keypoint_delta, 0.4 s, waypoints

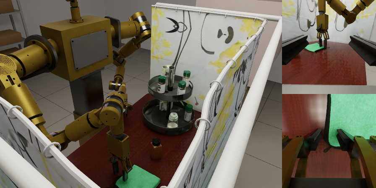R -87 773 616, 0 100 0, 79 0 -61, 39. L -130 671 900, -3 -10 -99, -100 0 3, 91. Camera 803, 0 52 86, 100 0 0

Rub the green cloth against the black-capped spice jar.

R500505501498500503505500498 L499502500500500501500500500
